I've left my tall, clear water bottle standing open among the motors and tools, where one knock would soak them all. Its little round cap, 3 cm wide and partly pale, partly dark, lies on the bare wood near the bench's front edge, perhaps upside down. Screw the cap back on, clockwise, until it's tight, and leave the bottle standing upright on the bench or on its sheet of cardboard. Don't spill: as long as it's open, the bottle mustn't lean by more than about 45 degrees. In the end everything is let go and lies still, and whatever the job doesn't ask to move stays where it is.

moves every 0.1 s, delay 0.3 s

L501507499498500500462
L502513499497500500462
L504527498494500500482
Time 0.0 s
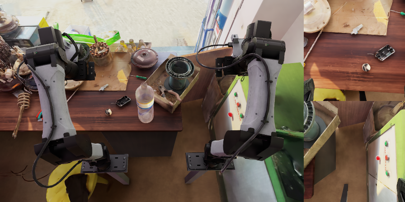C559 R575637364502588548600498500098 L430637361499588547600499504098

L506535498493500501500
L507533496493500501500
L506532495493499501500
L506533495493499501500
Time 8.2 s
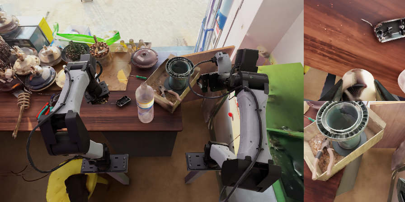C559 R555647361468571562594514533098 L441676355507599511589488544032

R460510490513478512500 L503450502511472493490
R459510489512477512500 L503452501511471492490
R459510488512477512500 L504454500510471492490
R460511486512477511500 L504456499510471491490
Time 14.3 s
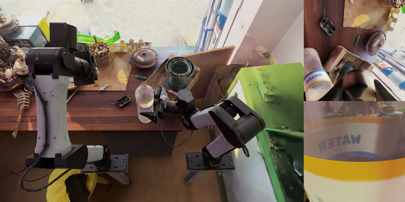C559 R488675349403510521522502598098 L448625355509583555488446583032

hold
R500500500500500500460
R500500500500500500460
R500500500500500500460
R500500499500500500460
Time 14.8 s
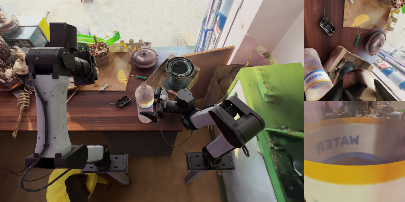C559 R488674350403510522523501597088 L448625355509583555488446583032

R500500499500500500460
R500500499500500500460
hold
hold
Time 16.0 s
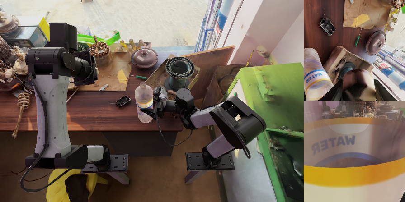C559 R488674350404512524524503597076 L448625355509583555488446583032

R467472524514502503490
R468473527516503503490
R468474530518503503490
R470474527517502503490
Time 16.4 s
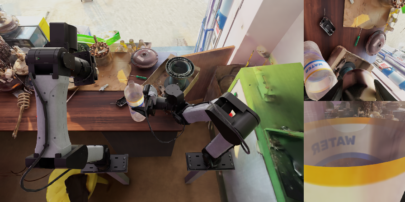C559 R477673352403515520521500598076 L448625355509583555488446583032

R471472530520502502490
R471471534523502502490
R474471532523501503490
R477472533525502502490
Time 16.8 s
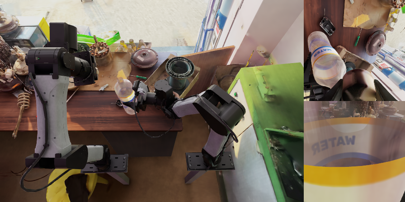C559 R468673358404515523522492597076 L448625355509583555488446583032

R480473532525501502490
R481471531525501502490
R488471522519501503490
R491473521518501503490
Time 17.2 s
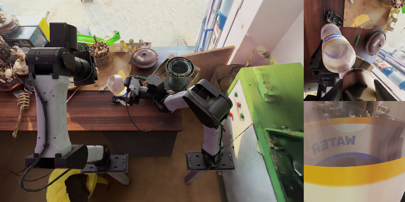C559 R458672368404513525521475594076 L448625355509583555488446583032

R493475521516501503490
R492475522516501503490
R494475520515502503490
R495475519514502503490
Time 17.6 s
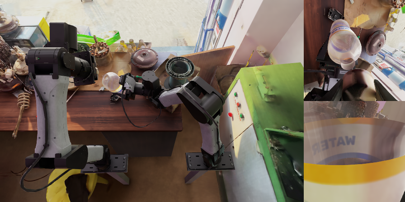C559 R454671373404511526520463591076 L448625355509583555488446583032

R497474518513502503490
R497474518513502503490
R498473519513502503490
R498472520513502504490
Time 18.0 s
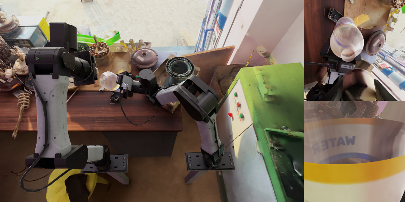C559 R451671376404510526519455587076 L448625355509583556488446583032

R500471517511502504490
R502471515510502505490
R503471514509502505490
R503471513509502505490
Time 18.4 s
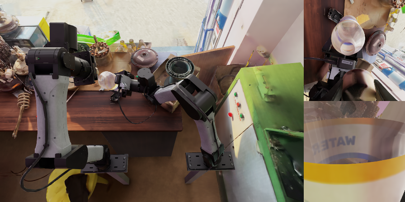C559 R449672378404510526518450585076 L448625355509583556488446583032

R503471513508502505490
R503470513508502505490
R502473511507502505490
R502480506505501504490
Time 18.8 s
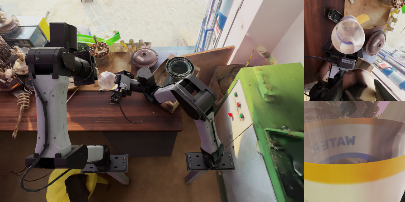C559 R449672379404510526518449584076 L448625355509583556488446583032

R500487501503500502490
R500492499
R500493499
R500493499
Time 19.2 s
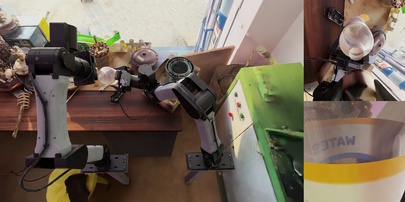C559 R449667382404505528521445581076 L448625355509583556488446583032

R500493499 L500503501
R500494499 L500505502
R500494499 L500508503
R500494499 L500508502
R501494499 L500506501
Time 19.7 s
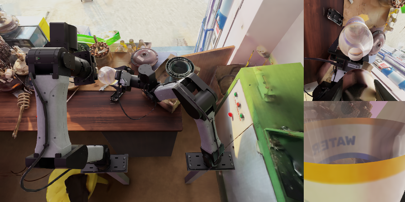C559 R449667382404505528521445581076 L448625355509582556488445583032

R501494499 L501506500499501500490
R500495499 L501506500
L501505500
L501506500
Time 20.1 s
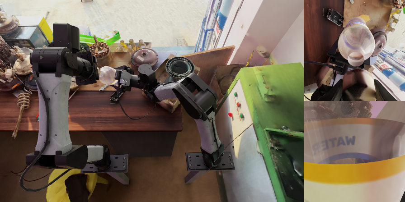C559 R449666382404505528521445581076 L448628357509583555488446583032

L501506501
L501506500
R500502500 L501505500
L501505500
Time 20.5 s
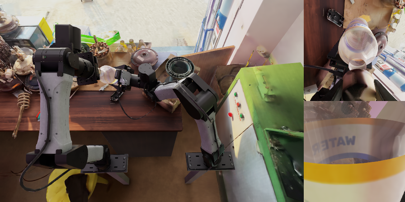C559 R450665382404504528521445580076 L448630358509583554488447584032

L501505500
L501506500
L501506500
L500505499
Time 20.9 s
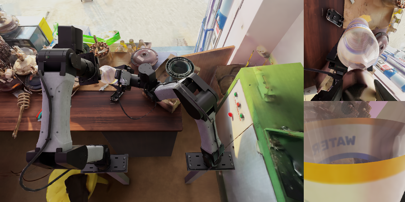C559 R450665382404504528521445580076 L448632360509584554488447584032

L500505499
L500505500
L500504500
L501505500
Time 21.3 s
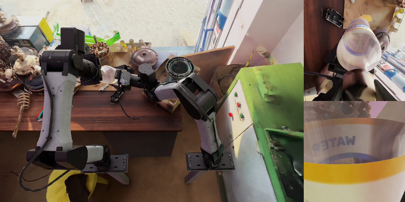C559 R450665382404504528521445580076 L448634361510584554489447584032

L501505501
L500506501
L500506501
L500507501
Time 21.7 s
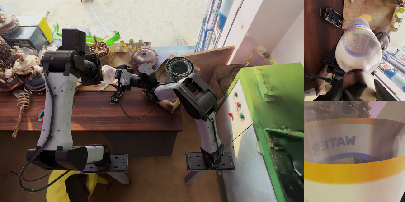C559 R450665382404504529522444580076 L449636362510583554489447584032

L500505501
L500506501
L500506501
L499506501
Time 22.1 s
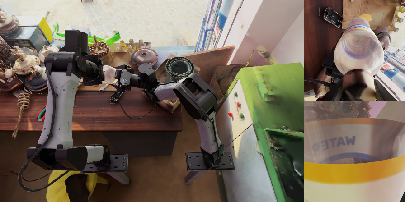C559 R450665382404504529522444580076 L449638363510583554489447584032

L499507501
R499501499 L499509501
R499501498 L499509501
R499500498 L499509499
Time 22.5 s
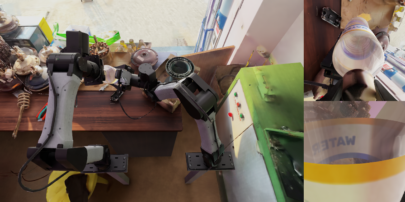C559 R450665382404504529522445581076 L449639365510583555489446583032

R499500498 L498508499
R499500498 L498508499497499501490
R499500498 L498508499497499501490
R499500498 L498508499497499501490
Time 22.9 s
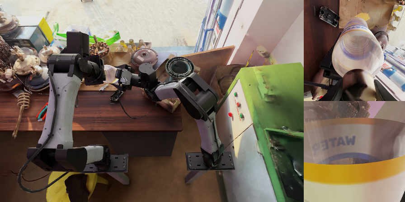C559 R450665383405505530522445580076 L450639365511582556489445583032

R499500498 L498508499497499501490
R499500498 L498508499
R499501498 L498508499499511509490
R499501498 L498508500501522517490
R499500498 L498508500502532524490
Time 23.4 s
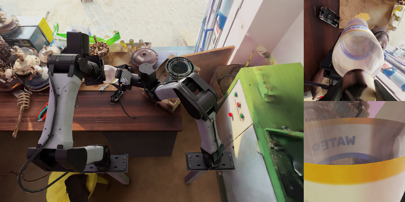C559 R450665383405505530522444580076 L450639365511582556489445583032

L498507500502537527490
L498507500503539529490
L498507500503540530490
L498508501503541530490
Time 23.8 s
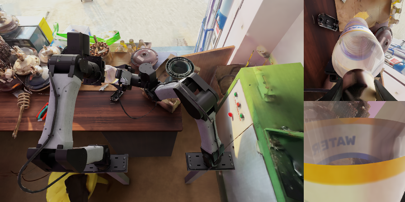C559 R450665383405504530522444580076 L450640365511582556513443581032

R499501498 L498508501503541531490
R499501498 L498508501504542531490
R499501498 L498508501504542531490
R499501498 L498507501503542531490
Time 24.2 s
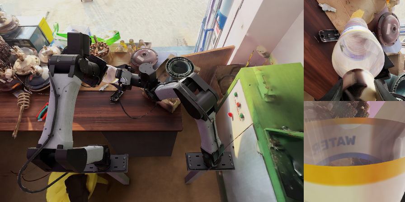C559 R450665383405504530523444580076 L450640365511582556556448565032

R499501498 L498507501503543531490
R499501498 L498508501503543532490
R499501498 L498508502504543532490
R499501498 L498508502504543532490
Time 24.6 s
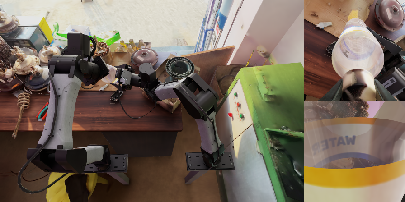C559 R450665383405504530523444580076 L450640365511582557587465534032

R499501498 L498509502503544533490
R499501495 L500500500500500500490
R498502495501497499490 L500500500500500500490
R498501494501496499490
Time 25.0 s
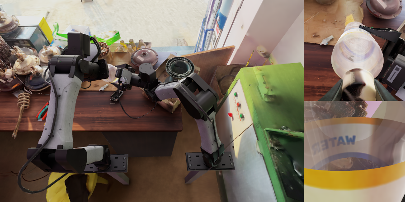C559 R451665384405504532525446580076 L450639367511581558599485502032

R499500497503498500490
R499500497503498500490
R499500497 L499498499
R499500497 L499495498
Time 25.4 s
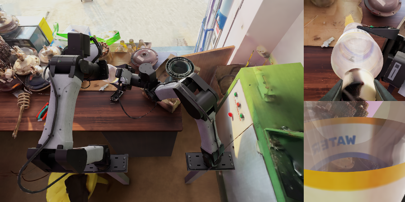C559 R450665384405504531524447581076 L450639366511581558599487499032

L499493497
L498490497
L499490498502505504490
R500502501 L499492499503510507490
R501504501 L499493500503514510490
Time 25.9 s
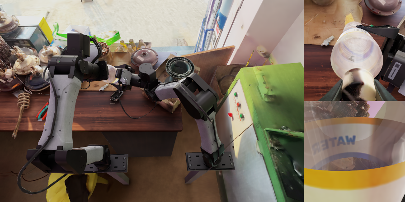C559 R450665383404504529523446581076 L450639365511581557599487500032

R501504501 L499493500504517513490
R500505501 L499493500504521515490
R500506500 L500500500500500500490
R500506499 L500500500500500500490
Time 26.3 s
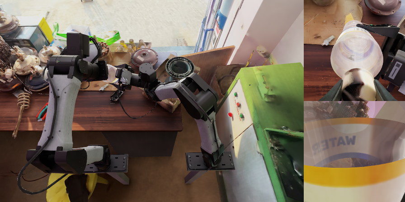C559 R450664383404502529523445580076 L450638365511581557599487499032

R500506499
R500504500
R500503500 L500498501
R500503501 L500498501501502502490
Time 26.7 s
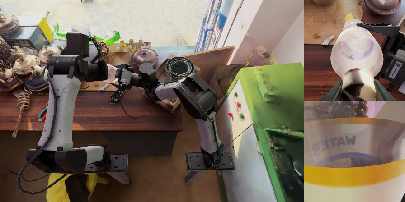C559 R450664383404502529523444580076 L450639365511581557599487499032

R500503501 L500498501501502502539
R500503501 L500498501501502501539
R500503502 L500498501501502501529
R504503511495506500490 L500497500
R508503517494509501490 L500497500
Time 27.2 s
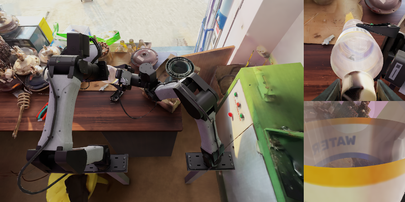C559 R450664381403503526520442579076 L450639365511582557599488499054

R508502517495509501490 L500497500
R506502514495508501490 L500497500
R505502511497507500490 L500497500
R504502508498505500490 L500497500
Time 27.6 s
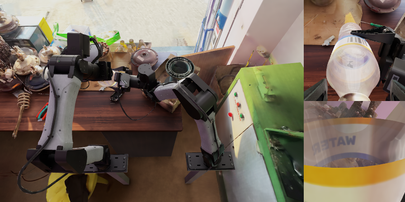C559 R448664378402503521516441579076 L450639365511582557599489496069

R503502505 L499493497
R503502503 L498489493
R502502501 L492480483
L488474475
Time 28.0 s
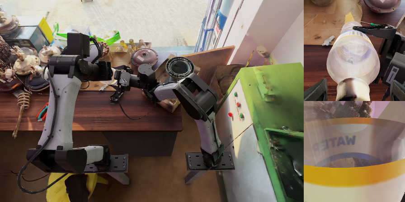C559 R449664381404503528521444580076 L450639365511582557599489497069

L489476479
R500500496499499500490 L486479477504501499500
R502500493498499500490 L482484471502502499500
R502499493 L485487476502503499500
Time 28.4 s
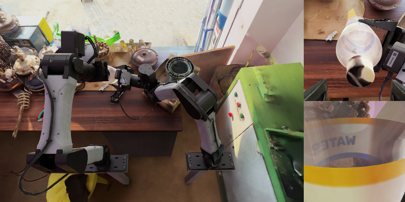C559 R450665382404503529522444580076 L448634360510583555599489499069

R505496487494498502490 L492488483504505499500
R508491480491498504490 L495493486503505499500
R515487469487498505490 L498497490501505499500
R520476462485498507490 L502497493501504499500
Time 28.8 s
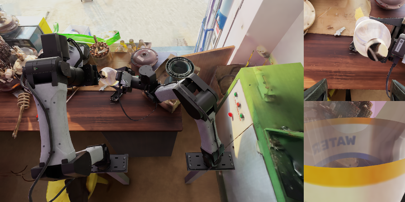C559 R451668381404506529521447582076 L441630352508582557599489502069

R514475470488498507490 L504497496501504499500
R514479470487497507490 L503497496501503499500
R517482466486497507490 L503497496
R517480466488496507490 L502497497
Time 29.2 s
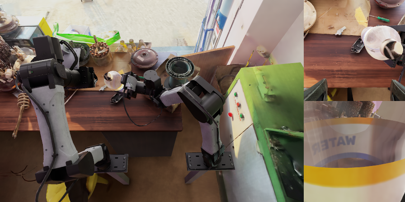C559 R457671375405510529523460589076 L439629350509582557599489499069

R519478466488496507490 L502497498
R523476466488496508490 L501498498
R524477467489495507490 L501499498
R527480469490495507490
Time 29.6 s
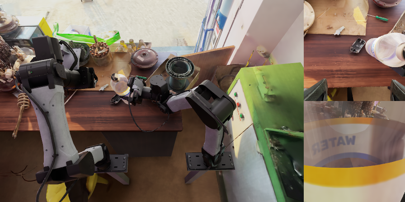C559 R464672367405513529525476594076 L440629350511581557599489497069

R532483473491496506490
R532486477492496505490
R530490477493495505490
R527493478494495504490
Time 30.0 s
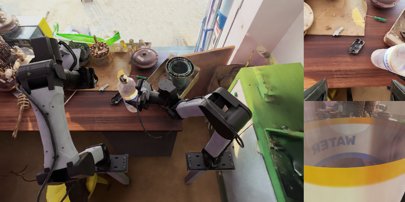C559 R473669358404513527525489596076 L440629349512581558599488496069

R525497478494495504490
R517495482496494503490
R508499486498494503490
R502502489500495503490
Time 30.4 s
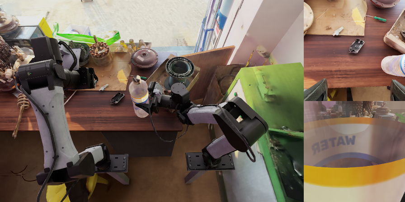C559 R484669354405513527527498596076 L440629349512581558599488496069

R501506490500495502490
R500511493499496500490
R500513494498496500490
R500509495499496500490
